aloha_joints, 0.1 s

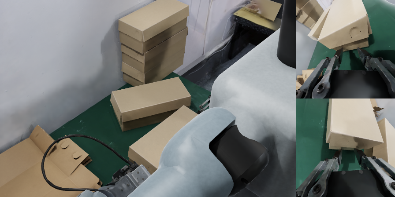R joints -133 0 52 130 7 -3 -10, 286 -151 34, 38 60 -71, 88 0 47, 40. L joints 40 -6 44 -121 -7 -13 10, 283 105 34, 29 -78 -55, -88 1 -47, 45. Camera -171 561 888, 51 -55 -66, -73 -68 0
[0.692, -0.106, 0.760, -2.116, -0.118, -0.229, 0.171, 0.44, -2.322, 0.005, 0.905, 2.270, 0.119, -0.061, -0.172, 0.39]

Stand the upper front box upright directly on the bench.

[0.694, -0.116, 0.762, -2.112, -0.115, -0.234, 0.170, 0.44, -2.331, -0.018, 0.897, 2.266, 0.127, -0.049, -0.145, 0.39]
